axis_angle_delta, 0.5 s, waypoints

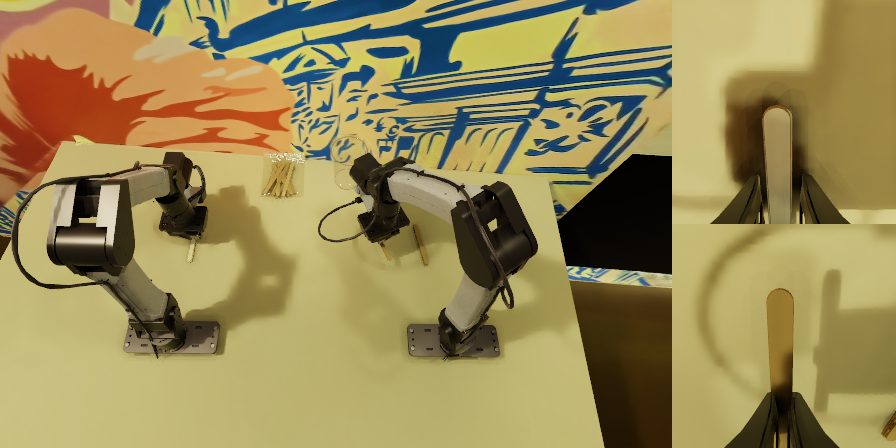R 234 -153 61, -3 -3 -100, 40 -91 1, 9. L 256 312 13, -2 0 -100, 0 -100 0, 21. Camera -192 -32 925, 47 -2 -88, 1 -100 2

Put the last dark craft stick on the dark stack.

right position: 0.5 -7.4 0.0; rotation: 0.04 -0.05 -1.00 13.3; gripper: 0.6
left position: -0.1 0.0 -0.2; rotation: 0.00 -1.00 -0.01 0.3; gripper: 2.2
